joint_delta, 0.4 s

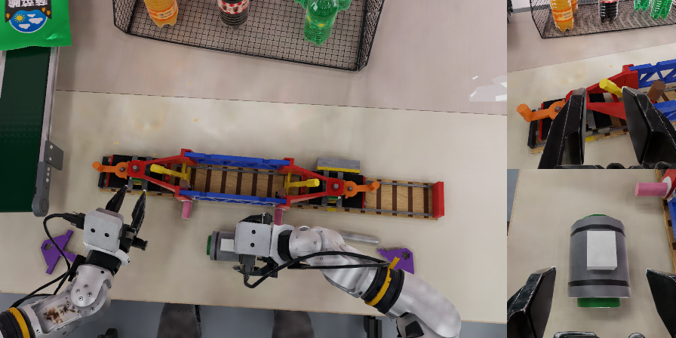R joints -41 -54 47 -30 37 43 35, 214 -3 53, 3 71 -71, 100 -6 -1, 68. L joints -33 99 -75 -45 -67 -27 40, 282 171 138, 94 -21 -27, -23 -97 -6, 26. Camera 139 -29 850, 26 1 -97, 3 -100 0

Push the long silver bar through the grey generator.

R539306374474575434618501 L500500500500500500500501
